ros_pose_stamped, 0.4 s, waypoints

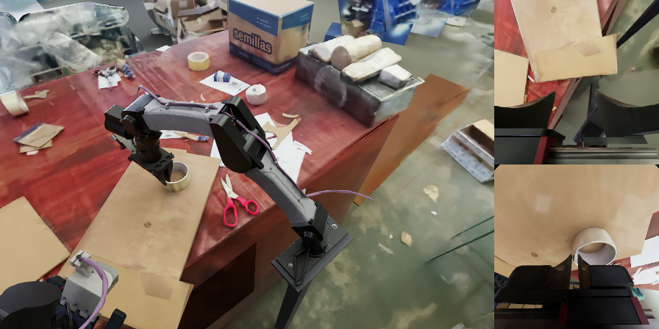R 404 -113 75, 16 6 -99, 30 -96 -1, 12. L 132 158 145, 43 -46 -77, -87 -45 -22, 86. Camera -132 6 697, 51 -42 -75, -63 -77 0
right_pose: {position: {x: 0.4045, y: -0.1134, z: 0.0751}, orientation: {x: -0.985, y: -0.149, z: -0.085, w: 0.017}}
right_gripper: {position: 0.0119}
left_pose: {position: {x: 0.1322, y: 0.1583, z: 0.1453}, orientation: {x: 0.784, y: -0.521, z: 0.328, w: 0.077}}
left_gripper: {position: 0.0864}

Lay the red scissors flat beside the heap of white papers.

right_pose: {position: {x: 0.4029, y: -0.1145, z: 0.0663}, orientation: {x: -0.986, y: -0.149, z: -0.076, w: 0.014}}
right_gripper: {position: 0.0336}
left_pose: {position: {x: 0.1323, y: 0.1582, z: 0.1451}, orientation: {x: 0.784, y: -0.521, z: 0.327, w: 0.077}}
left_gripper: {position: 0.0870}
